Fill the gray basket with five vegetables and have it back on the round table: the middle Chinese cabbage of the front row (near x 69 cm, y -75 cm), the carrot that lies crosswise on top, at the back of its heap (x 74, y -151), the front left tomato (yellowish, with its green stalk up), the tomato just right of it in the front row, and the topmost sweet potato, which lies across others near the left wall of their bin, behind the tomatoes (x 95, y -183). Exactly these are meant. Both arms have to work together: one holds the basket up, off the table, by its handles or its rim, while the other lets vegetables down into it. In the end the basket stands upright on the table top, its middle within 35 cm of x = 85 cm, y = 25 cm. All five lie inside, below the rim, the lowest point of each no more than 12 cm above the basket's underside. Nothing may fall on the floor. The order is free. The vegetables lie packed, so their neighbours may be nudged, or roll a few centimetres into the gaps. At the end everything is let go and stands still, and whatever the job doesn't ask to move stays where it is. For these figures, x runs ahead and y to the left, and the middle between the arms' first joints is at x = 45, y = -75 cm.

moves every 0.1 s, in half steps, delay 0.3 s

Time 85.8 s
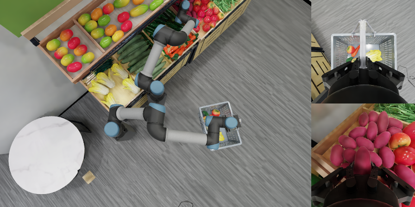C579 R568872584501577564596516479049 L639837274525597505520500402017

R509478484
R519438454
R522420442
R514444460
R505482487
hold
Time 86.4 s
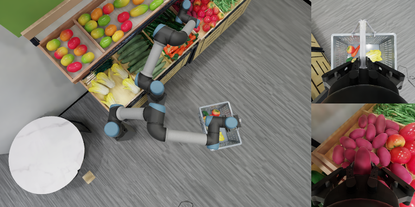C579 R570864578501577564596516479049 L639837274525597505520500402017

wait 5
R519498491500504500490
R566494466496512498490
R634490425493526495490
R705484374490540494490
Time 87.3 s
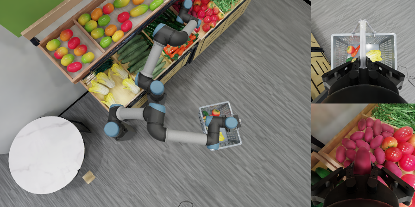C579 R571861576501577564596516478049 L639837274525597505520500402017

R758478320489554491490
R679482368492538494490
R693480331489546491490
R720476268484558491490
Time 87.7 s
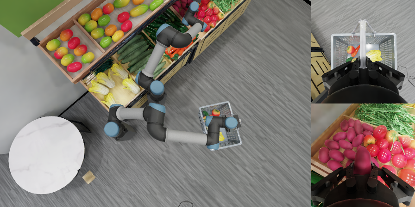C579 R597860560514579559591512461049 L639837274525597505520500402017

R694478290488552493490
R685474256488554493490
R685470191484564491490
R661474224483558493490
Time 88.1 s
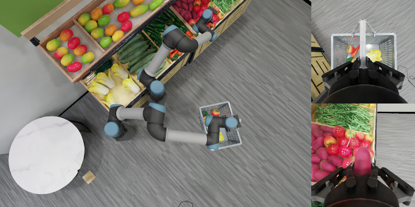C579 R641856519538583541571502430048 L639837274525597505520500402017

R629472203483560493490
R607468150481568494490
R590472185483560493490
R549468187481560494490
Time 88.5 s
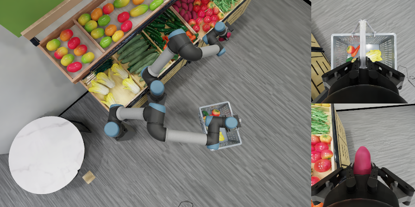C579 R665852478550584521547494412049 L639837274525597505520500402017

R513468157478566495490
R506472196482560497490
R472472216484556498490
R440470209482560497490
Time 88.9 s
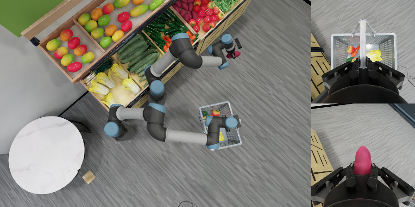C579 R678847420556583491511482402049 L639837274525597505520500402017

R443472243484552498490
R425474277484548498490
R406474286483548499490
R414478314485542500490
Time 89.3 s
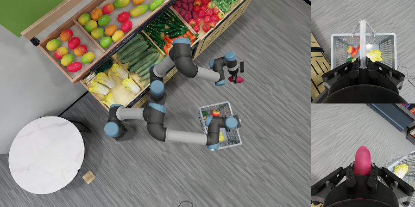C579 R672842363547579460473470408049 L639837274525597505520500402017

R417480354487536501490
R418482373489532500490
R401480358487538501490
R437488416491522501490
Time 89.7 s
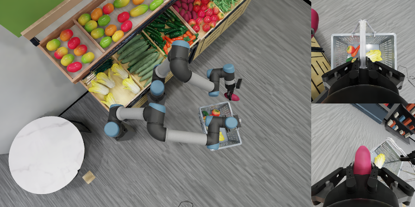C579 R658838328534574442450462422049 L639837274525597505520500402017

R471494464496510500490
R495498491
hold
hold
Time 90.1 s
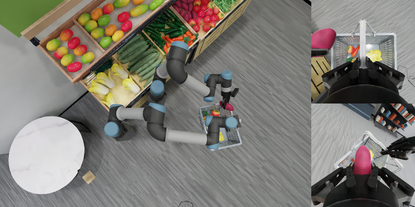C579 R644835309523570433437457435049 L639837274525597505520500402017

hold
R506518492504498502490
R517566470512496507490
R529632440523490512490
R533690414531486515490
R526720400537484511490
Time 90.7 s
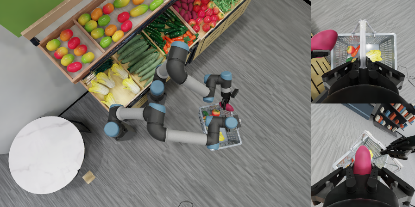C579 R644837307522571434438458434049 L639837274525597505520500402017

R513726399537482509490
R498708410537484504490
R491668432530484501490
R490608457520492498490
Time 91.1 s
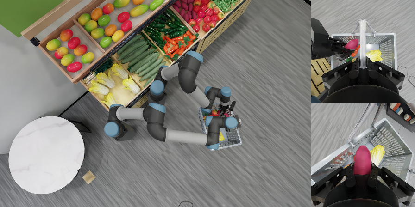C579 R649870292521584451447468422049 L639837274525597505520500402017

R497550481508496497490
R500514494
hold
hold
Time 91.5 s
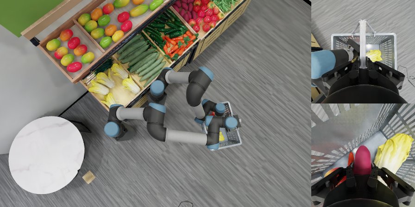C579 R648898281524592468453482413049 L639837274525597505520500402017

hold
hold
R500500500500500500515
R500500500500500500515
R500500500500500500515
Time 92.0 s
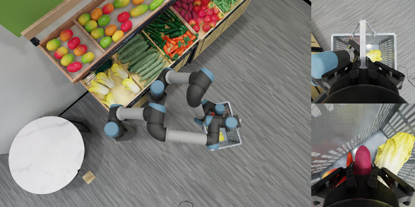C579 R648898281525591468453482413049 L639837274525597505520500402017

R500500500500500500509
hold
hold
hold
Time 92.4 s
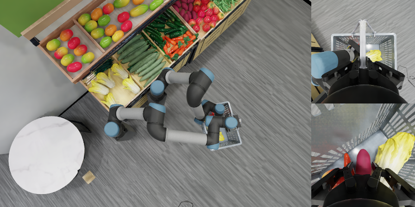C579 R648898281524591468453482413064 L639837274525597505520500402017

hold
hold
R502484505497500501500
R508440523490504503500
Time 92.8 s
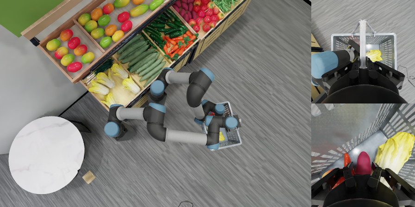C579 R648898281524591468453482413064 L639837274525597505520500402017

R511378548480510502500
R511320574468516500500
R499284592461518495500
R486272602461518490500
R471282598464516487500
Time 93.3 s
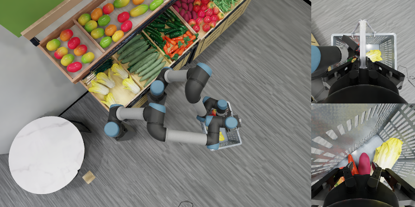C579 R649885286522589460450475417064 L639837274525597505520500402017

R468318584469512485500
R472380558479508489500
R484446528492504494500
R494488508
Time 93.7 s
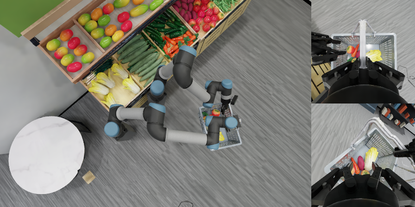C579 R646846303521575438440460431064 L639837274525597505520500402017

hold
hold
hold
hold
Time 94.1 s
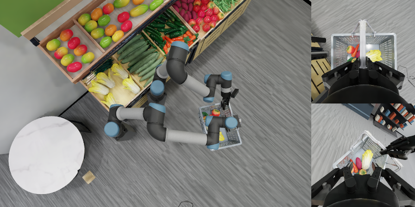C579 R644835308522571433437458435064 L639837274525597505520500402017

L497498492
L491494475
L479488446500504500490
L466480419500508500490
L451474393500512500490
L434470376500514500490
L415470359500516500490
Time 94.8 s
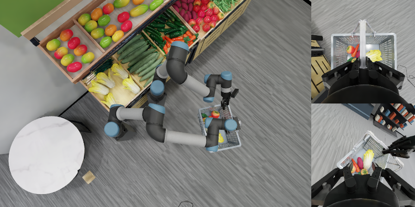C579 R644835308522571433437458435064 L637836269525597505519500402017

L397472352500518500490
L377474348500518500490
L357478353500520500490
L339484360499520497490
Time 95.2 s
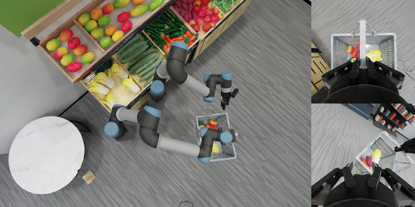C579 R644835308522571433437458435064 L622831243525597502508500400017

L325492374499522497490
L312500388501522498490
L305508407500522500490
L303518426500522500490
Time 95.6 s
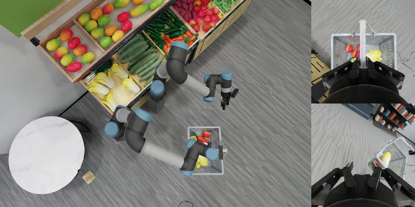C579 R644835308522571433437458435064 L598829220525597499497500400017

L306526446500522500490
L312534464500522500490
L322540481500520500490
L336544493498518499490
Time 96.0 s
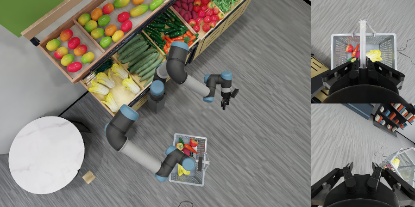C579 R644835308522571433437458435064 L559831203525597496481500402017

L353544505500516500490
L372544512501516498490
L394542517501514498490
L415538517498510499490
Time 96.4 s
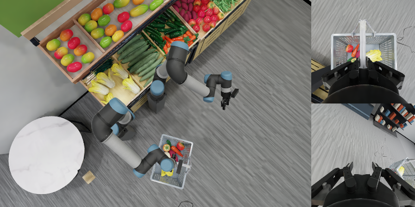C579 R644835308522571433437458435064 L528839201524597492470500405017

L437528515500506500490
L461518510
L483508504
L497504501
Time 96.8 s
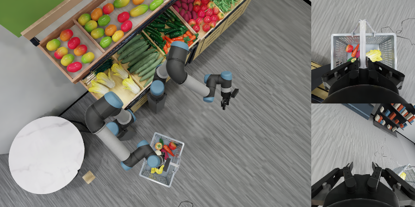C579 R644835308522571433437458435064 L513845204524597491464500407017

hold
hold
hold
hold
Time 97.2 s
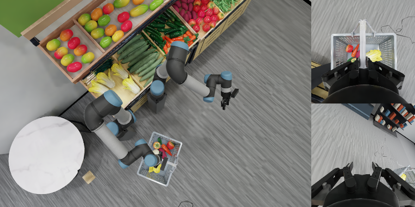C579 R644835308522571433437458435064 L509846205524597491463500407017

L498502495500502500490
L488502482500506500490
L475502462500512500490
L459504442500518500490
L443504423500524500490
L428504408500530500490
L409504396500536500490
L388506387500540500490
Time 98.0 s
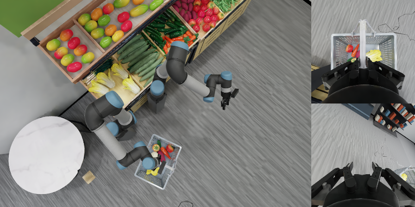C579 R644835308522571433437458435064 L503847195523597488454500411017

L368508383500546500490
L349508384500548500490
L329508389502552501490
L309508398502554501490
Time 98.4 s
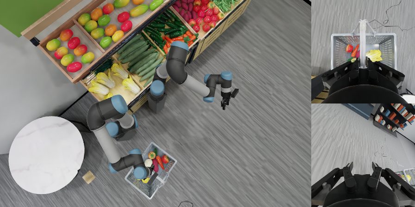C579 R644835308522571433437458435064 L488847178520596483437500423017

L290508412502558501490
L274508429500560500490
L261508450500562500490
L254510473500564500490
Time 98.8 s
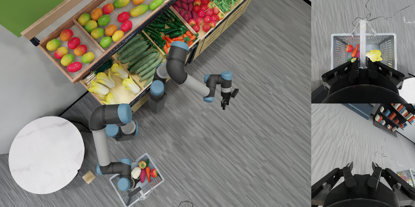C579 R644835308522571433437458435064 L456848159514597478415500447017

L250508497500564500490
L251510521502564501490
L254510546502564501490
L259510570500564500490
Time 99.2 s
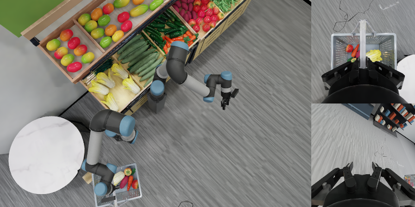C579 R644835308522571433437458435064 L408849150503596474401500489017

L270508592500562500490
L285508613500560500490
L305508627501558498490
L323508641500558500490
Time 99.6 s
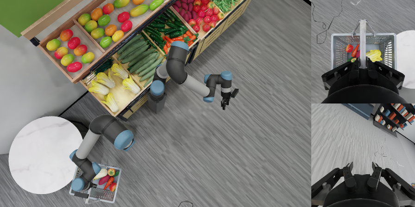C579 R644835308522571433437458435064 L369851159493597475403500524017

L345508646501554498490
L365508650500552500490
L385506649501548498490
L404506644500544500490
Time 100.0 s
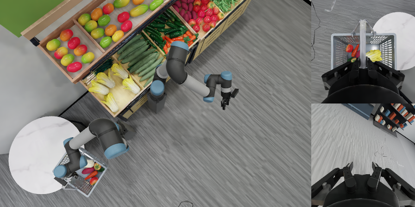C579 R644835308522571433437458435064 L334852182485597479418500557017

L423506635500538500490
L440504620500534500490
L455504605500530500490
L468504584501524498490
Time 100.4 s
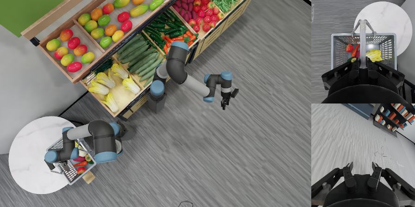C579 R644835308522571433437458435064 L312853211479597485441500581017

L478504564500516500490
L489502539501510498490
L495502517
L498500504
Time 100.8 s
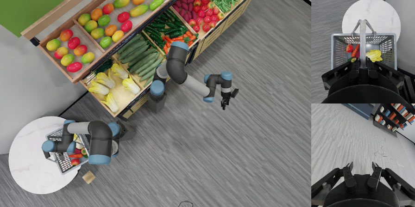C579 R644835308522571433437458435064 L305853227477597488454500589017

hold
hold
hold
L486502503
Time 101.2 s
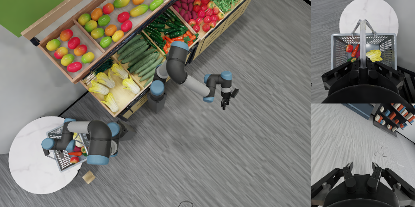C579 R644835308522571433437458435064 L305853229477597489456500590017

L449508503
L398520506500502500490
L351538506499504502490
L323562505500506500490
L313586503500506500490
L321606500
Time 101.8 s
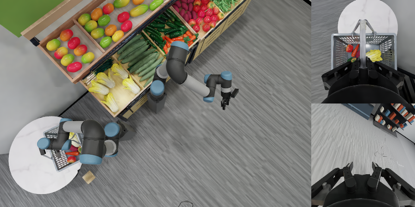C579 R644835308522571433437458435064 L293856230477597489457500590017

L345614499499504502490
L380602496
L426572496
L467534495
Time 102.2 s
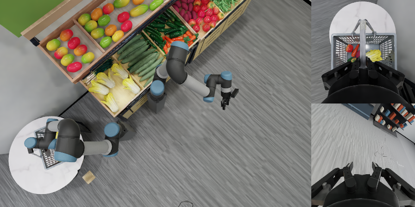C579 R644835308522571433437458435064 L257874231477597490460500592017

L493510497
hold
hold
hold
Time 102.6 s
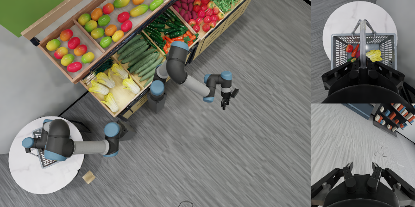C579 R644835308522571433437458435064 L248883231476597489461500592017

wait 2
L500506500
L500518500
L500522500
L502516501
L503506499
L504504500
L504504500
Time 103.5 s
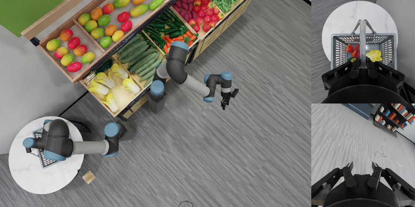C579 R644835308522571433437458435064 L248885230476596490461500592017

L504504502
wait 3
L500500500501502498540
L500500500501502498540
L500488500501502498540
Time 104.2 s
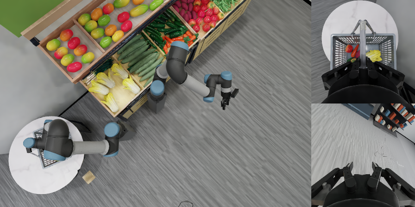C579 R644835308522571433437458435064 L248886230476596490460500592017

L500476500500500500540
L500466500500500500540
L500464500500500500533
L498462499500500500521
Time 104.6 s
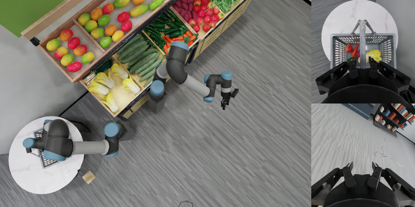C579 R644835308522571433437458435064 L248884230477597490461500592052

L497460501499500502508
L496460500
L497460501
L498460499
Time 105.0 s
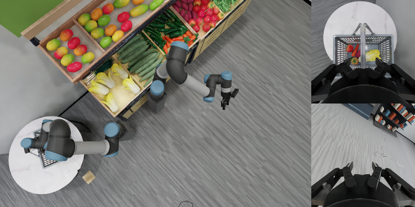C579 R644835308522571433437458435064 L249879230477597490461500592085

L498458499
L498470499
L498482499
L498492499
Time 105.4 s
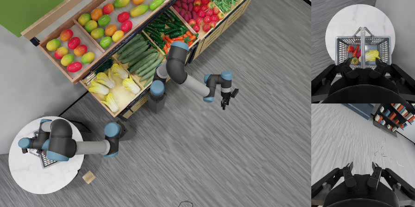C579 R644835308522571433437458435064 L249874230476597490461500592085

L498492499
L498492499
L498494499
hold
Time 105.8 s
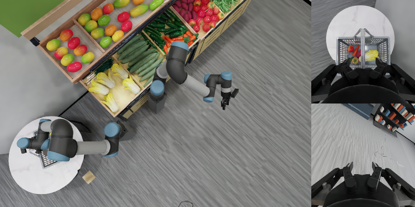C579 R644835308522571433437458435064 L248872230476597490461500592085

hold
hold
hold
hold
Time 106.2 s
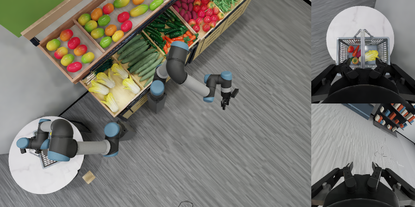C579 R644835308522571433437458435064 L248871230476597490461500592085

hold
hold
hold
hold
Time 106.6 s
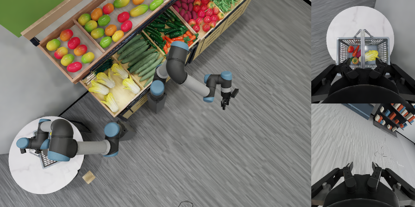C579 R644835308522571433437458435064 L248871230476597490461500592085

hold
hold
hold
hold
